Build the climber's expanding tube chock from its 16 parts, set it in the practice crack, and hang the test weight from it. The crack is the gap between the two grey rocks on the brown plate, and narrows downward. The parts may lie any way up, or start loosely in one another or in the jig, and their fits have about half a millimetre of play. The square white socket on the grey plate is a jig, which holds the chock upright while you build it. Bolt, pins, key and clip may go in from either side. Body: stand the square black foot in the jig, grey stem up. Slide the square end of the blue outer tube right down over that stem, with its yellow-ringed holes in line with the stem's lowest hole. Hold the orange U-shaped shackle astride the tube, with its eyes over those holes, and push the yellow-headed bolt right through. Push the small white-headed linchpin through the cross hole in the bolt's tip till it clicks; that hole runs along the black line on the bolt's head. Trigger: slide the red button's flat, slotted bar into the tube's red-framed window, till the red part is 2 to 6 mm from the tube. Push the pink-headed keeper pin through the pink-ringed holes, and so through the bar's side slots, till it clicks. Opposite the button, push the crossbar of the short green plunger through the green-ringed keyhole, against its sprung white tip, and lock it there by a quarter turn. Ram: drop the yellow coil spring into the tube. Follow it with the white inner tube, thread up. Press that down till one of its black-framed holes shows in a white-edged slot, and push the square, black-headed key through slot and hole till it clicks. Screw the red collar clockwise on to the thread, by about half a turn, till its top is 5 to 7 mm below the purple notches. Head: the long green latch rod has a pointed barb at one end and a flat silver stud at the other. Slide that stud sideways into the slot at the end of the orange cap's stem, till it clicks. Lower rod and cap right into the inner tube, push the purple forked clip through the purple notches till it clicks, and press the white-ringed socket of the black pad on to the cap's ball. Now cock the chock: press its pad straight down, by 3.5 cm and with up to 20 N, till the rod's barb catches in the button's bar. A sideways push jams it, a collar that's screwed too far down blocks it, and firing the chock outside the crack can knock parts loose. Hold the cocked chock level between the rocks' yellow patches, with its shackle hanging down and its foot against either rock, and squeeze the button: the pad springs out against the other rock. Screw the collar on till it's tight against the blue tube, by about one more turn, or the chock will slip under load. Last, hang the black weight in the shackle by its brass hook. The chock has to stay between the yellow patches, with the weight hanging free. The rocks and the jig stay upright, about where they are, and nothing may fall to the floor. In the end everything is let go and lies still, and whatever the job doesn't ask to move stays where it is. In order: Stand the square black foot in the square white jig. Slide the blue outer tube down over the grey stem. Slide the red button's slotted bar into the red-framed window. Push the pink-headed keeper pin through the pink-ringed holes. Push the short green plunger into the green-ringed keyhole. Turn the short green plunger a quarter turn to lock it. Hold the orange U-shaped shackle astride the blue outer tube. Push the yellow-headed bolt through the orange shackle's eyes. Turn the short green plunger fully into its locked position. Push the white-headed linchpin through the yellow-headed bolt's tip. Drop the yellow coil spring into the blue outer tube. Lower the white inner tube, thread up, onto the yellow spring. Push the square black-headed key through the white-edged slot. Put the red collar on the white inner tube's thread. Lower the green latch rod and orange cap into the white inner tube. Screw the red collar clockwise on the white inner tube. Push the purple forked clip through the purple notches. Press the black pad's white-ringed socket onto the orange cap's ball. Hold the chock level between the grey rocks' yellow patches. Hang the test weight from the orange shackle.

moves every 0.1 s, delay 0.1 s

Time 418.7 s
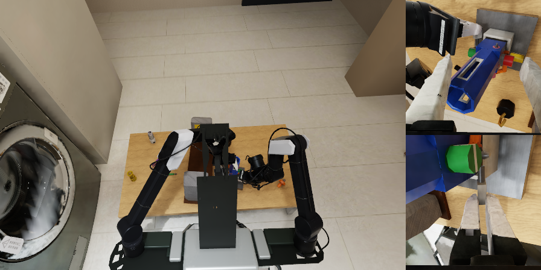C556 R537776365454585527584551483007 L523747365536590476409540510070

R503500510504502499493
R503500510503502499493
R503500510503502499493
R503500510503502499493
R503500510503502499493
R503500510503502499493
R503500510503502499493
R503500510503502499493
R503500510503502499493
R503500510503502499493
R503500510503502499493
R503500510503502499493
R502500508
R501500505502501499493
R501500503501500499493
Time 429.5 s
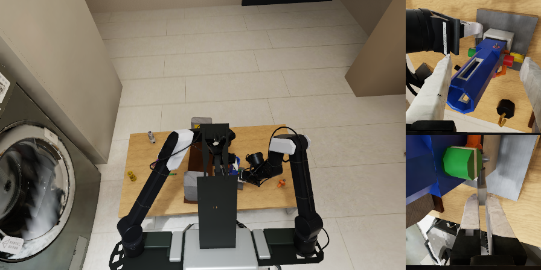C556 R537777364452586518586550490007 L523747365536590476409540510070

R505500511503503499493
R505499511503503498493
R505500510503503498493
R505500511503503498493
R505500511503503498493
R505500510503503498493
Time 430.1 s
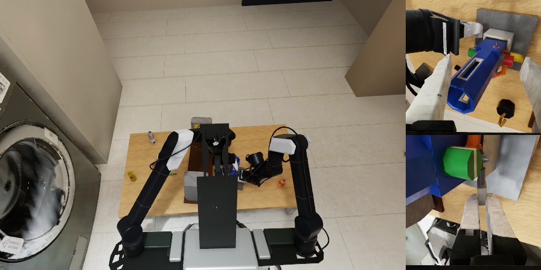C556 R537777364452586517586550490007 L523747365536590476409540510070

R505500510504503499493
R505500508503503499493
R505500506502503499493
R504500504501503499493
R504501502
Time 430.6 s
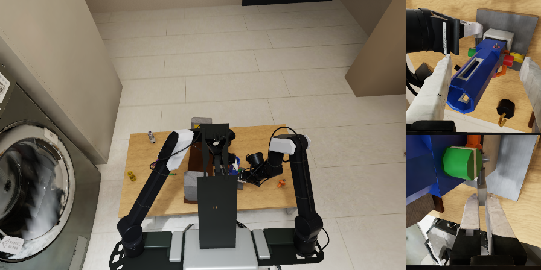C556 R537777364452586518586550490007 L523747365536590476409540510070

R504501500500502499493
R504501498
R506501498
R508500499
R507500499
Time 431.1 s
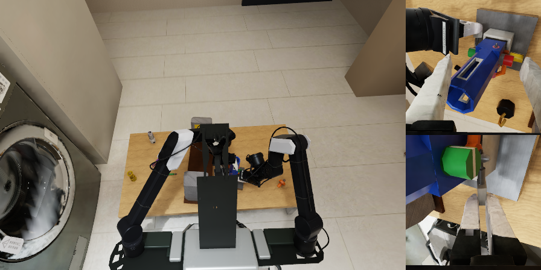C556 R537777364452586518586551490007 L523747365536590476409540510070

R506500499
R506501499
R506501499
R506501499
R506501499
R505500501
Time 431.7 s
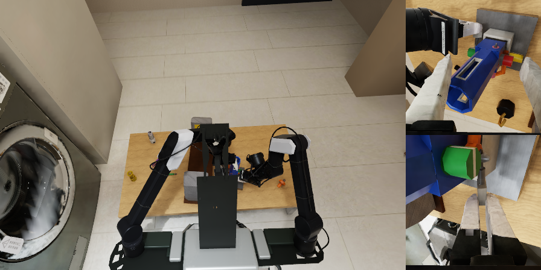C556 R538777365452586519586550489007 L523747365536590476409540510070

R502500497
R502500497
R501500498
R501501498
R501501498
R501501498
R501501498
R501501498
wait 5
R500500499500500500514 L494502502501504503500
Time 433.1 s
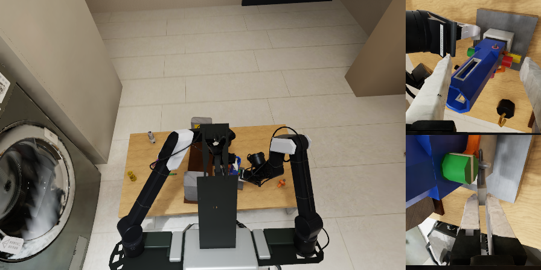C556 R538777365452586520586550489007 L523747365536590476409540510070

R500499500500500500508 L487504505501508506500
R497499500 L477506511499501510500
R492497502501498502500 L470510514497494514500
R495491500501498502500 L468510516496481517500
R499484499501498503500 L472510517496470517500
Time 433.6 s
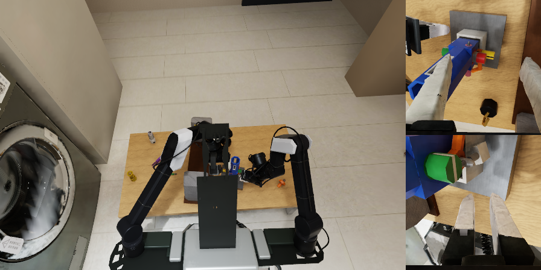C556 R541777365456587520587547487015 L513749368522594474403524507070

R500480499502498503500 L473509516497467516500
R501480497502498503500 L473509516499467515500
R497487498501498503500 L473508514500467515500
R495494500501498502500 L473507512499467515500
R492497501501498502500 L473505513500467514500
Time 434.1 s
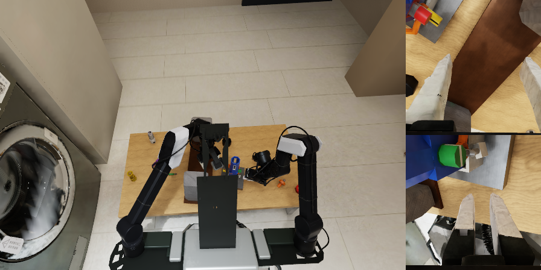C556 R544771364455587521587548486015 L500754375509597478415496448070

R492498501501497503500 L472506514502466514500
R491498501501497503500 L471505512503466514495
R492498501501498502500 L471504511503467514495
R494499501 L471503511504467513494
R495499500 L470504511505466513500
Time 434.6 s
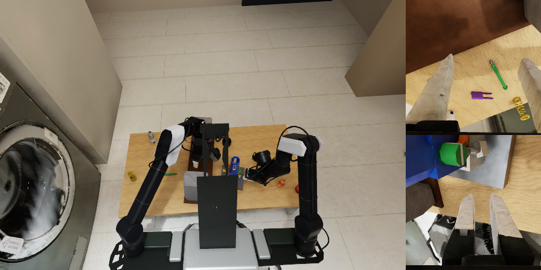C556 R544770364455587521587548487015 L486756382497599484466483408065

R497499501 L469502510506466513495
R498499501 L469502509506467513500
L469501508507467513500
L468501508508467514500
L468499507509467514495
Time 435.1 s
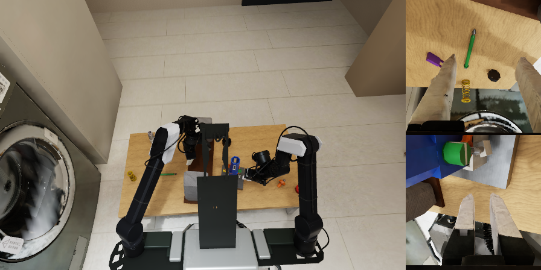C556 R543770364454586520586549488015 L471757387482598489531495405060

L469499507510468513495
L469498505510468513494
L468497505511468513500
L468496504512469513500
L467495504513469513500
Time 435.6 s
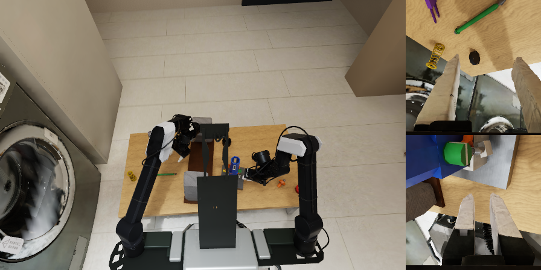C556 R543770364454586521586549488015 L456757390465593491578523442053

L468495502514469513495
L468495502515470513495
L469494501516471513495
L469492500517470513500
L469492499517471513495
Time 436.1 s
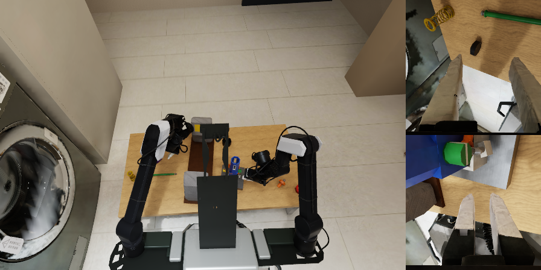C556 R543770364454586521586549488015 L440754391449586491586551503047

L470492499518472514500
L470491498518472514500
L471491498519473513500
L471490498521473514500
L472489496521474514500
